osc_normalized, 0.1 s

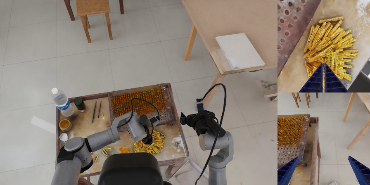R 455 -339 194, 79 11 -60, 13 -99 -1, 103. L 367 -97 55, 9 -26 -96, -78 -61 9, 6. Camera 6 -50 1248, 48 -2 -88, -6 -100 -2

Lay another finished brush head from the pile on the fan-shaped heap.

[0.000, 0.000, 0.000, 0.000, 0.000, 0.000, -1.00, -0.002, -0.015, -0.024, 0.000, 0.000, 0.000, 0.96]
